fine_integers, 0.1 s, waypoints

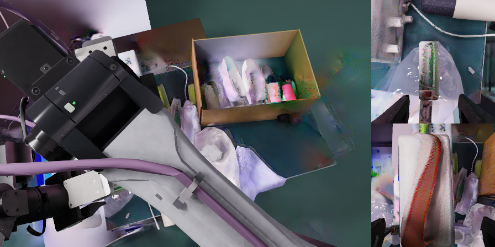R 325 133 269, 47 16 -87, 35 -94 1, 89. L 198 211 88, 25 -41 -88, -90 -44 -5, 45. Camera 149 -4 660, 36 6 -93, 7 -100 -3
32512,13268,26895,-29131,-5323,-7814,8913,19773,21096,8833,24070,-15245,6466,4513

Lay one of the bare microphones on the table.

31779,10287,27200,-29085,-5372,-7662,8960,18833,20027,10242,24071,-15146,6416,4590
